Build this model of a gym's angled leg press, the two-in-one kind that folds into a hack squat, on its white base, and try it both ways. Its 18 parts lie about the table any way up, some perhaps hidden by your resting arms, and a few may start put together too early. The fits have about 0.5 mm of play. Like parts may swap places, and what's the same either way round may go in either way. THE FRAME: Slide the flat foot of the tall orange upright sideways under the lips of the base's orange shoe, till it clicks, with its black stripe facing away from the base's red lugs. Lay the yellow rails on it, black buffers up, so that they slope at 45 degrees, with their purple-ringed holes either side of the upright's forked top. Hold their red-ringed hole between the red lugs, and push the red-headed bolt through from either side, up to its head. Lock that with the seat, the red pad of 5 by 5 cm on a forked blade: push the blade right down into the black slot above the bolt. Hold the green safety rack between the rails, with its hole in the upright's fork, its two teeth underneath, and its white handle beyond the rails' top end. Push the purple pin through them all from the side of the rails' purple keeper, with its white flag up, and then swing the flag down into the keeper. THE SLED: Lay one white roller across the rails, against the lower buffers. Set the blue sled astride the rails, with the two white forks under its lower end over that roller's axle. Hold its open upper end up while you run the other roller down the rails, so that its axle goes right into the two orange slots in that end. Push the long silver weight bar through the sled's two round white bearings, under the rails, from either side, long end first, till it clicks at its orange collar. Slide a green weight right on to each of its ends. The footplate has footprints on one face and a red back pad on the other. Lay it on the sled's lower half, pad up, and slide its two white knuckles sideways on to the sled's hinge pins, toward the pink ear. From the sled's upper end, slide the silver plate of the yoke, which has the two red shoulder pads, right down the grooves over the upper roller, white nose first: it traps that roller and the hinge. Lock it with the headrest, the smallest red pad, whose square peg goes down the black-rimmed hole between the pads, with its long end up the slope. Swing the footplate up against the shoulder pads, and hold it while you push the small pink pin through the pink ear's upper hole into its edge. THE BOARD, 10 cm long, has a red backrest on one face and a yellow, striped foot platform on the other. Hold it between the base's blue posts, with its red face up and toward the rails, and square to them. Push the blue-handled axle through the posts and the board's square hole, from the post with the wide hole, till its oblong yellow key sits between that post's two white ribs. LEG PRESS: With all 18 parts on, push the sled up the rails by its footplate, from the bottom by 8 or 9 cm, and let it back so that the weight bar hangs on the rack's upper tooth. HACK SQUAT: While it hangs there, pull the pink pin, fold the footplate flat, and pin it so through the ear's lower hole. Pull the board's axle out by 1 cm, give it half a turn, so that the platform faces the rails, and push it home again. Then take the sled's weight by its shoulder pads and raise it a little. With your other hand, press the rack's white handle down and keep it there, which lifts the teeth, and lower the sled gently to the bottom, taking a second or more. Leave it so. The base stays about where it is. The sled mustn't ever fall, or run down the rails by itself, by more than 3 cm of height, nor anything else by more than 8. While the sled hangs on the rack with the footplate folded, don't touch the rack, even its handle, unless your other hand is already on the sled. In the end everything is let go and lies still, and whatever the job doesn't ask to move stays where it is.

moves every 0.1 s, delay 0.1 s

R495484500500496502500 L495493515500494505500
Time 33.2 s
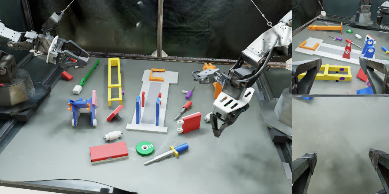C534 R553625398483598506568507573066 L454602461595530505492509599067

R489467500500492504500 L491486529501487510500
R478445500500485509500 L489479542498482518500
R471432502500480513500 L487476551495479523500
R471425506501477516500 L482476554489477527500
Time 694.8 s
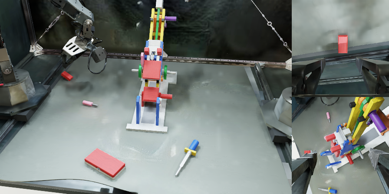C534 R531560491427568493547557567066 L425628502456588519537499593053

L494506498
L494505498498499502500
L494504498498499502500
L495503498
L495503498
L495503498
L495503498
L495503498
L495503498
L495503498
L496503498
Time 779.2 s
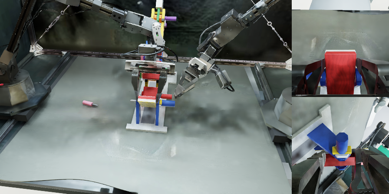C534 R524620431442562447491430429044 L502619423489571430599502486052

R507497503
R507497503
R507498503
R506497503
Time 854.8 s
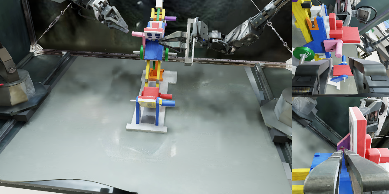C534 R511589469401501512508428569000 L487583479581536454509570571028

R500497499 L506505499
R499496498 L506505499
R499496499 L504504499
R499496498 L502503501
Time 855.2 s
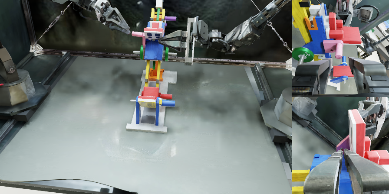C534 R511589469401501512508428569000 L488584479581536453509570571028

R499495498 L502501502
R499495498 L501502502
R499496498 L501502501
R499497500 L501502501
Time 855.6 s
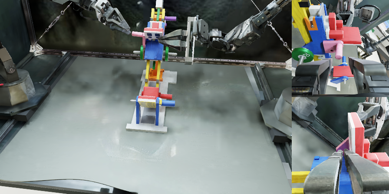C534 R511588468401501512508428569000 L488584478581536454509570571028

R499497500 L501502501
L501502501
R500498500 L501502501
R500498500 L501502501
R500498500
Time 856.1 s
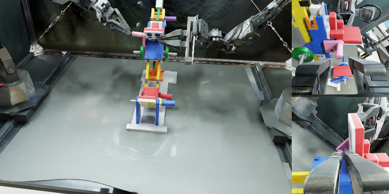C534 R511588468401501512508428569000 L489585478581536453509570571028

hold
R499498501
hold
hold
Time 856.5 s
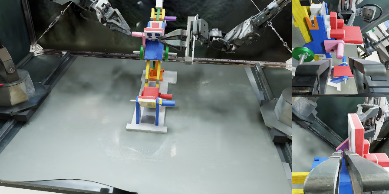C534 R511587468401501512508428569000 L489585479581536453509570570028

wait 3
R500498501 L501501499
R500498501 L503501498
R500498501 L504502498
R499498501 L505502497
R499498501 L505502497
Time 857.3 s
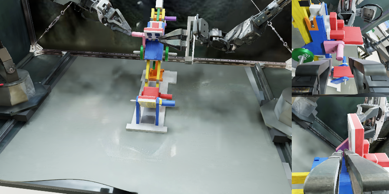C534 R511587468401501512508429570000 L490585478581536453509570571028

R500498502 L505501497
R499498501 L505502497
R499498501 L505502497
R499498502 L505502497
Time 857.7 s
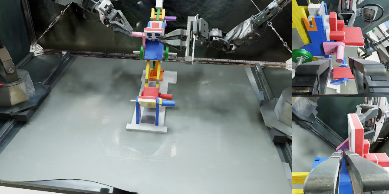C534 R511587468401501512508429570000 L491586477581536453509571570028

R499498502 L505502497
R499498501 L505502497
R499498502 L505501498
R499498502 L505502498
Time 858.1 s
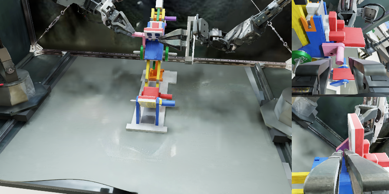C534 R511587468401501512508429570000 L493587476581536453509571570028

R499498502 L504502498
R499498501 L503501498
R499498502 L502501499
hold
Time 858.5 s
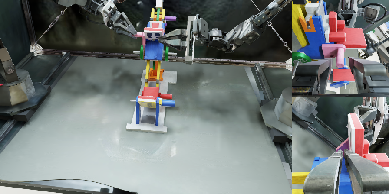C534 R511587468401501512508429570000 L494587476581536454508571570028

hold
hold
hold
L500500500500499500493
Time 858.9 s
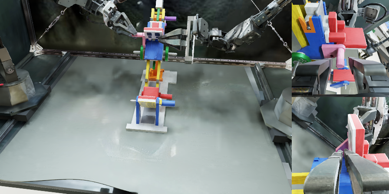C534 R511587468401501512508429570000 L494587476581536454509570570028

L500500500500499500493
L500500499500500500486
L499500498500500500487
L499500498500500500490
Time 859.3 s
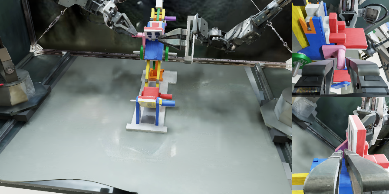C534 R511587468401500512508428569000 L495587476581536454508570571015

L499500500500500500491
L498500499500500500495
L499500500500500500495
L498501500500500500495
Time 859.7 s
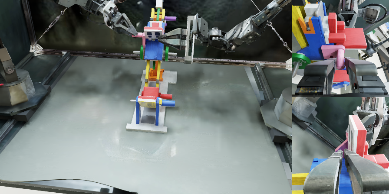C534 R511587468401500512508428569000 L495587476581536454509570570013

hold
hold
hold
hold
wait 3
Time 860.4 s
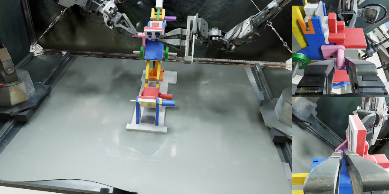C534 R511587468401500512508428569000 L495587476581536454509570571013

hold
hold
L496500500
L492500501
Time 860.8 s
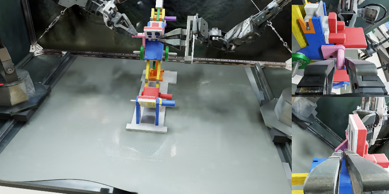C534 R511587468401500512508428569000 L495587475581536454509571570013

L490500502
L489499502
L488500502
L489500503
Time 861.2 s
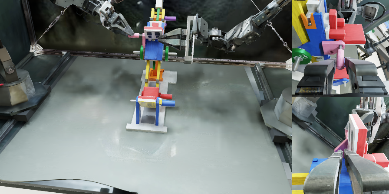C534 R511587468401500512508428569000 L491587476581536454509571570013

L490500502
L491499502
L492498503
L492498503
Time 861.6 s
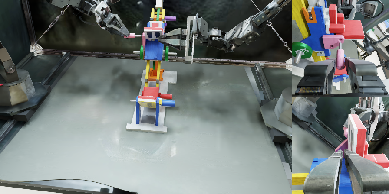C534 R511587468401500512508428569000 L488587476581536453509571570013

L492498503
L493499503
L496499503
L498499503
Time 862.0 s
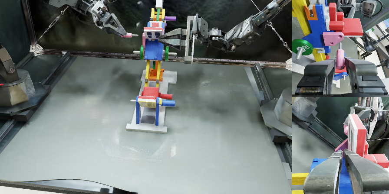C534 R511587468401500512508428569000 L485587476581536453509571570013

L499499502
L500499502
L500499503
L500499503
L500499503
L500499503
L500499503
L500499502
hold
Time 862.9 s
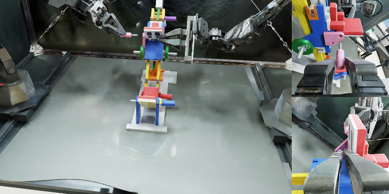C534 R511587468401500512508428569000 L485587476581536454509571570013

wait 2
R500505495 L501502500
R499508491 L502506500
R499509490 L501506501
R499513488 L501509500499499500490
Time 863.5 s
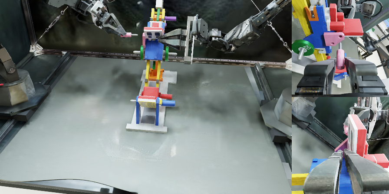C534 R510587468401499513509428569000 L485587477581536454510570571013

R500516488 L502512499
R500514489 L502511500
R501515490 L502512499498499500490
R501518491 L502512499
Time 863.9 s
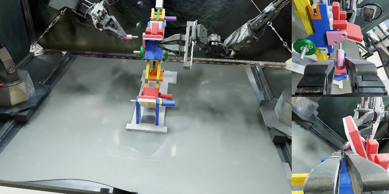C534 R510590465401499513509428569000 L485589477582535455510569572013

R501515492 L501511499
R501516493 L502511499
R501518495 L502513499498499501490
R501515495 L501511498
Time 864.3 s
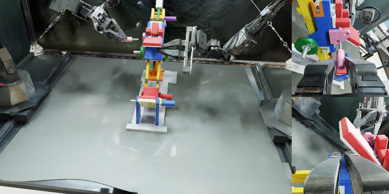C534 R510595465401499513509428569000 L486592477583534455510569571013

R503514497 L501508498
R505515499 L501506498
R508512500 L501505497
R511508499 L501504497
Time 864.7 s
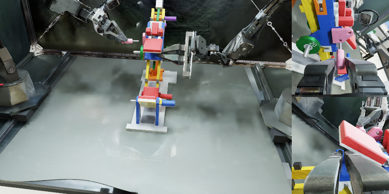C534 R510598464401499512509428569000 L486593477583534456509570571013

R512505497 L500504497
R512504497 L500504497
R512502497 L500504497
R513502497 L501504497
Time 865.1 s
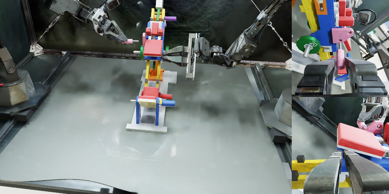C534 R513600464401500512509429570000 L486593477583534456509570571013

R512501496 L501504498
R512501497 L501504498
R511501497 L501504498
R509502497 L501504498
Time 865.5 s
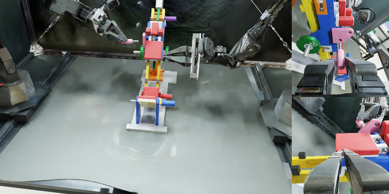C534 R516600464401500512509429569000 L486593477583534456509570571013

R508502497 L501504498
R508502497 L500503498
R509502497 L500502498
R509502497 L500502498
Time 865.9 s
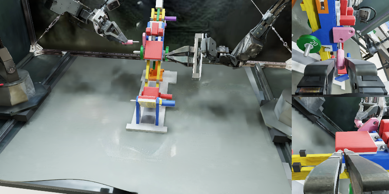C534 R518600464401500512509428569000 L486594477583534456509570571013

R509503497
R509502497
R509503497
R509502497
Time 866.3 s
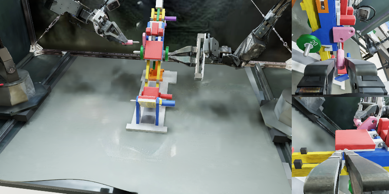C534 R520600464401500512509428569000 L486594477583534456509570570013

R509503497
R509502497
R509503497
R507503497
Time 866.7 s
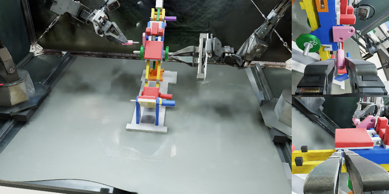C534 R522599463401500512509428569000 L486594477583534455509571570013

R505503497
R503503497
R503503498
R503503498
R503503498
R503503498
R503503498
R503502498
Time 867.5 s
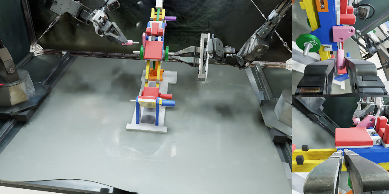C534 R522600463401500512508428569000 L486594477583534455509571570013

R502501499
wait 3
L502499500500501500490
L504499500500502501490
L506499499500504501490
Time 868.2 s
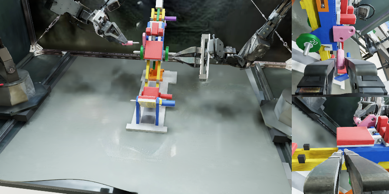C534 R523600463401500512508428569000 L486595477582535455509571570013

L508498498501504501490
L506498499501503501490
L504497500
L502497502
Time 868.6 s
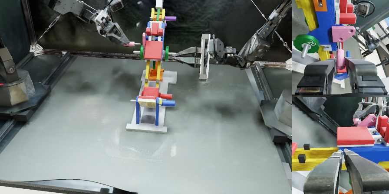C534 R523600463401500512508428569000 L488595476580536452510571570013

L502497502
L502497502
L501497501
L501497501
L501497501
L501497501
L501497501
L502497502
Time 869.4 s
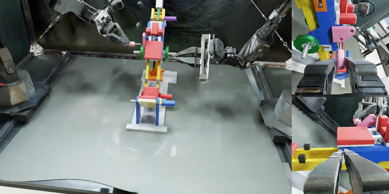C534 R523600463401500512508428569000 L488595476580536452510570570013

L501498501
hold
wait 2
L501499500500500500504
L502499501
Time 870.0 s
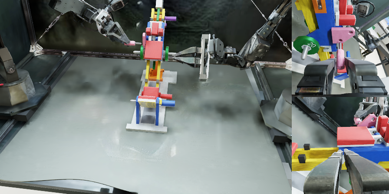C534 R523600463401500512508428569000 L488594476580536452510570570013

L502500500
L503501500
L503501499
L503500500
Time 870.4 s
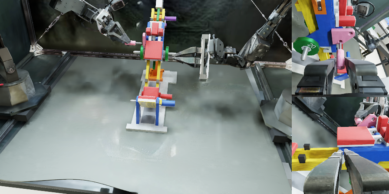C534 R523600463401500512508428569000 L489594476580536452511570570013

L503501499
L503501499
L503501500
L503500500
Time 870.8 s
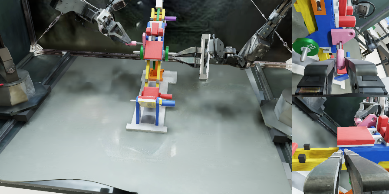C534 R523600463401500512508428569000 L489594476580536452511570571013

L504500500
L504500500
L504500500
L503500500
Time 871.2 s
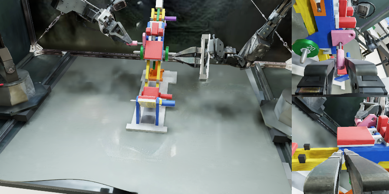C534 R523600463401500512508428569000 L490594476580537452511570571013

L504500500
L505500499
L507500499
L508500499
